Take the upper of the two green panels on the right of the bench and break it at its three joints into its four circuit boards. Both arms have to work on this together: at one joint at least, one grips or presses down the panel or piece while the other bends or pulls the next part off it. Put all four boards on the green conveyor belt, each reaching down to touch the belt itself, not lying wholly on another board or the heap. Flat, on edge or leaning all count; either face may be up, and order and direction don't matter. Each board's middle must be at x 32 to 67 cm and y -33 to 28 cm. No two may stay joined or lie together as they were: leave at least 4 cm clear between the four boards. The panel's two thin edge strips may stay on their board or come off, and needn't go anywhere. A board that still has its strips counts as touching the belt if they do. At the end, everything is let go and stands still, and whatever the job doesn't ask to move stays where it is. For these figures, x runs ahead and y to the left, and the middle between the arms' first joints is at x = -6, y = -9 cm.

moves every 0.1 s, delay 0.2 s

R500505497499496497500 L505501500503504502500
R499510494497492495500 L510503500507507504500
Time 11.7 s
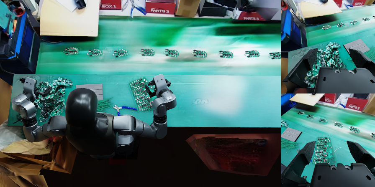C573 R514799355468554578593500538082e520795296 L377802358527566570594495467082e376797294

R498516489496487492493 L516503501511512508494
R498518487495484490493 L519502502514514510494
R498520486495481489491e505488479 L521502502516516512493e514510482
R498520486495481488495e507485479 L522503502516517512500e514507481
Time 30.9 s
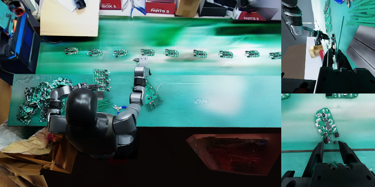C573 R503845387507590543600494497042e497795334 L447821361589534532468594490007e392809310

R497498502
R497498502
R498498502
R498498502
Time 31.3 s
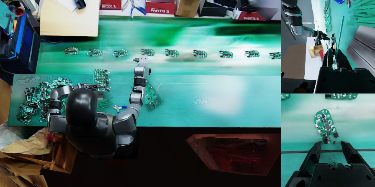C573 R503845388508590543600493497050e496795334 L447821361589534532468594490007e392809310

R499498502
R499499501
hold
hold
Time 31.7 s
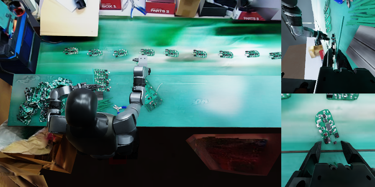C573 R502845388508590543600492498050e496795334 L447821361589534532468594490007e392809310

R501499501
R501499501
R501499501
R501499501
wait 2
R500493499500499500500
R499488498
R492483492500493502500
R485482487500489504500
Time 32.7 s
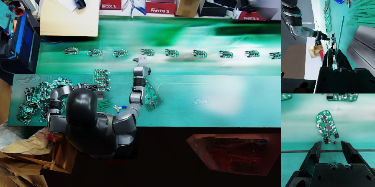C573 R502843388508590543600492499050e497795334 L447821361589534532468594490007e392809310

R479482482501484506500
R470483480500480508500
R470484478500478508500
R463485477499476510500
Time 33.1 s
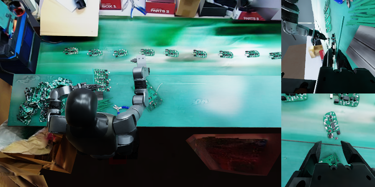C573 R499837384499589545599495511050e501795331 L447821361589534532468594490007e392809310

R462487474499477511500
R462489474499477511500
R466489475499478510500
R466490477500478510500
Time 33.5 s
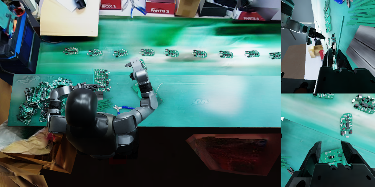C573 R490831377480588543593502537050e510792327 L447821361589534532468594490007e392809310

R466491478500479510500
R467491477500479510500
R467491477500479510500e512487496
R468491477500479509500e511487497
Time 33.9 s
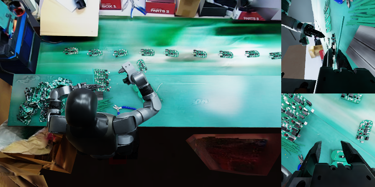C573 R480827369461585536579510561050e514790324 L447821361589534532468594490007e392809310

R466492477500479510500
R465491478500479511500
R470494482500479510500
R474497487501480509500
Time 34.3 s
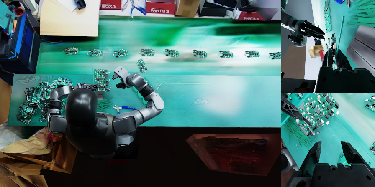C573 R470825361446581524559516579050e517786324 L447821361589534532468594490007e392809310

R485499494501487506500
R489504497501490505500
R490506499501491505500
R491505501501493504500
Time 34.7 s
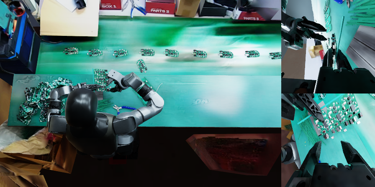C573 R462824356435575510538521590050e517785325 L447821361589534532468594490007e392809310

R493505501500496503500
R495505502
R496506502500500502500
R497505502
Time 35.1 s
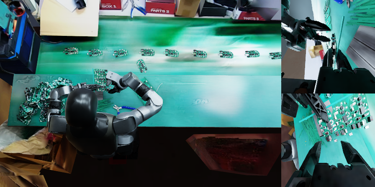C573 R460827355432573504529522593050e516786326 L447821361589534532468594490007e392809310

R499503502
R499502502
R498503502
R498505502
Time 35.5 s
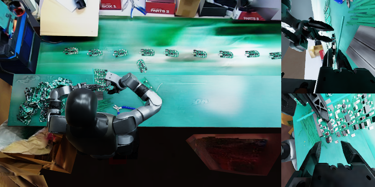C573 R459829355432573503527521594050e515787326 L447821361589534532468594490007e392809310

R498504503
R500502503
R500500503
R500499503
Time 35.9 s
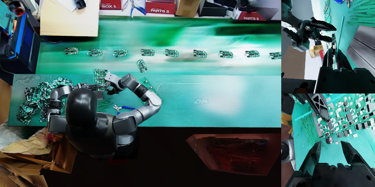C573 R458830354432573503527522594050e514788326 L447821361589533532468594490007e392809310

R501499503
R500498503
R500498503
R500498503
hold
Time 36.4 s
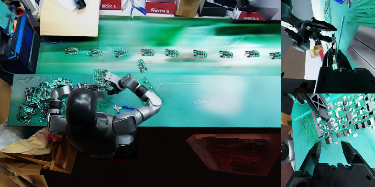C573 R458831355431573504528522593050e514788326 L447821361589533532468594490007e392809310

hold
hold
hold
R500500499500499501460
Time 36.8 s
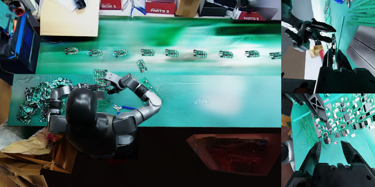C573 R458830355431572505529522593050e514788326 L447821361589533532468594490007e392809310

R500500500500499501460
R500500499500500500462
R500500499500500500463
R500500499500500500463
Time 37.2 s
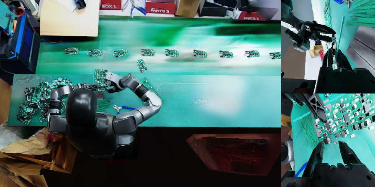C573 R458830356431572505529521593037e514788326 L447821361589533532468594490007e392809310

L500501500500500500520
L500501500500500500520
L500501500500500501515
hold
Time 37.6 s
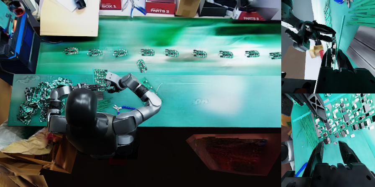C573 R458830355431572505529521593037e514788326 L447821361589533532468594490018e392809310

hold
hold
hold
L499500510
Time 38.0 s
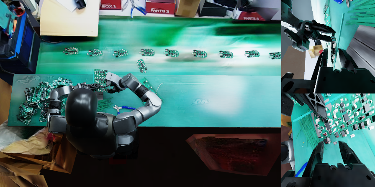C573 R458830355431572505529522593037e514788326 L446821361588534532468594490026e393808311

L498501519
L496504526
L495506526
L496506519
L497506511
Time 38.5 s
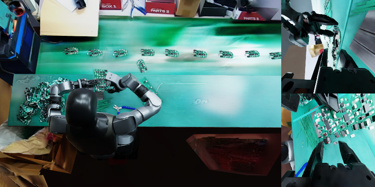C573 R458830355431572505529522593037e514788326 L446821368588533533468594491026e393807317

L498504504499500500494
L499501503500500500494e494494504
L499500502500501500477e494495502
L501498502500500500480
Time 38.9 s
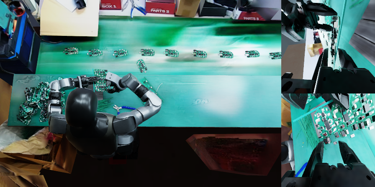C573 R458830355431572505529521593037e514788326 L445823372588534532468594489022e393805321

L501499502500500500492
L500500501500500500494
L499500501500500500494
L499500501500500501494
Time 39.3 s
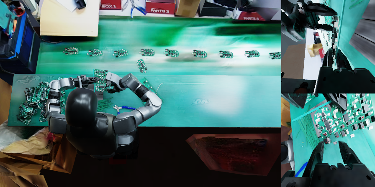C573 R458831355431572505529521593037e514788326 L446822372589534532468594489007e392804322

R499497500493496500490
R500496500486493499490
R502496498481492498490
R502497496480492498490
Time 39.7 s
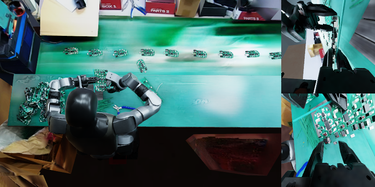C573 R458830356431573500527525593037e513787327 L445822372589533532468594490007e392804322

R502496493484493499490
R503497491488495499490
R503494492496498500490
R507496494501501499490 L501498500
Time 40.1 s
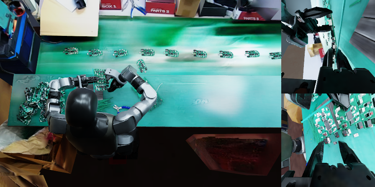C573 R459827354433571479519544588037e509783334 L445823373588535532467594489007e392803322

R504496495 L501498500
R503495498503502500490
R503494500504503499490
R505494499504504499490
